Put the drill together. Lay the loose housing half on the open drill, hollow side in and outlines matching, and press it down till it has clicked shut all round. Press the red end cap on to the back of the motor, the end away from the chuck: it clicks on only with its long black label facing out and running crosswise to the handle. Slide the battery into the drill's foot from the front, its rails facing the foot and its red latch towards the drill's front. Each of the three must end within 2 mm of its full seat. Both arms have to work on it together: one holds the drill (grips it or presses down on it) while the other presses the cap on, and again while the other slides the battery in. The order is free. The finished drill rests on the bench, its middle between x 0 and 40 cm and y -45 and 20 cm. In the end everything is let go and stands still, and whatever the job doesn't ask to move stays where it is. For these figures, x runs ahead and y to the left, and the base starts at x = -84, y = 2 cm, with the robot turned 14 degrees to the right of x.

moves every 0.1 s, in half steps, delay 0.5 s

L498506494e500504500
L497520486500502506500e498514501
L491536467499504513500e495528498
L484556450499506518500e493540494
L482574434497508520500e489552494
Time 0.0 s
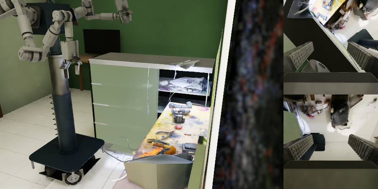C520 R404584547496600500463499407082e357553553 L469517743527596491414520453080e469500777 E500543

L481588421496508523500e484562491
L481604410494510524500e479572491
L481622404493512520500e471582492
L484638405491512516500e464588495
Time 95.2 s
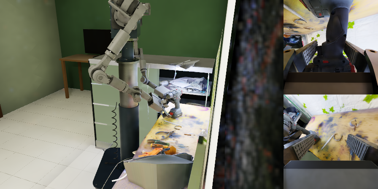C520 R550655587567563540512544411078e445566513 L571656641569525432572489569063e495576736 E500543

hold
hold
L493500508
L483500517
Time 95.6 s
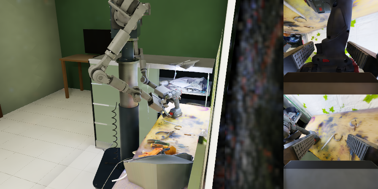C520 R550655587567563540512544411078e445566513 L571655639569524431572490569078e495576736 E500543

L481502519
L483502517
L485500515
L485500515
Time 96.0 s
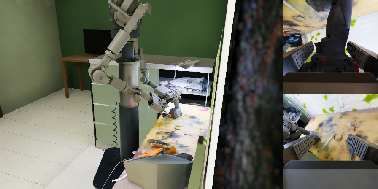C520 R550655587567563540512544411078e445566513 L571655640569524432572490569078e495576736 E500543

L487500513
L489500513e507498512
L491500511e509498511
L490500507
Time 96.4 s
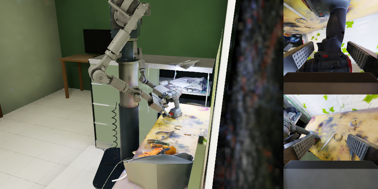C520 R550655587567563540512544411078e445566513 L568655644569524432571490569078e493575739 E500543

L490500507
L492500506
L491492509
L489482511
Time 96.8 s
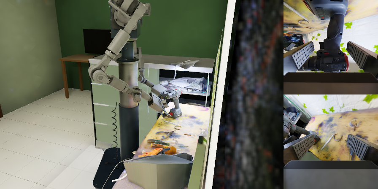C520 R550655587567563540512544411078e445566513 L565655647569524432571490569078e492575742 E500543

L487480515
L493488510
L498496504e506498508
Le510500503
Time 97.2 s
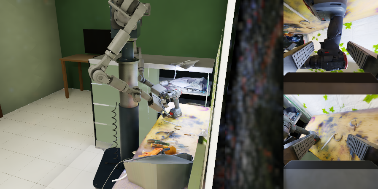C520 R550655587567563540512544411078e445566513 L563654647569524432572490569078e491574744 E500543

hold
hold
hold
hold
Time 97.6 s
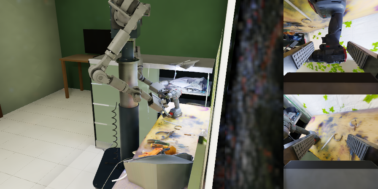C520 R550655587567563540512544411078e445566513 L562651650569524432571490570078e489573748 E500543

hold
hold
hold
hold
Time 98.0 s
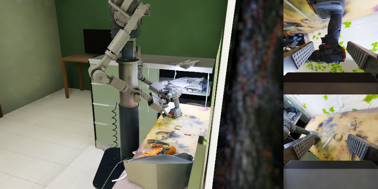C520 R550655587567563540512544411078e445566513 L562651650569524432572490569078e490573749 E500543

hold
hold
hold
hold
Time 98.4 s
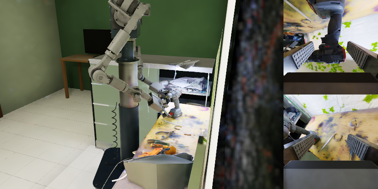C520 R550655587567563540512544411078e445566513 L562651650569524432572490569078e490573749 E500543

hold
hold
hold
hold
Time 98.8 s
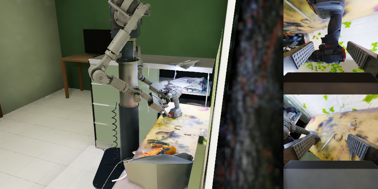C520 R550655587567563540512544411078e445566513 L562651650569524432572490569078e490573749 E500543

done
